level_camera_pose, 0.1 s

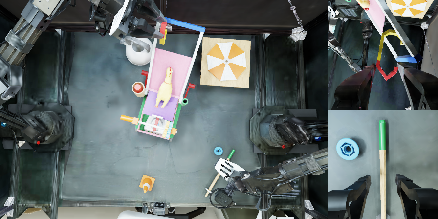R 261 812 -169, -2 100 -4, 82 -1 -57, 36. L -1 485 245, 77 57 -28, 19 21 96, 34. Camera 855, 2 100 8, 100 -2 0
R565703208498600496582499443036 L500621311577557472519521596034

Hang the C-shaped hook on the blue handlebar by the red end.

L501620313577557471521520596020
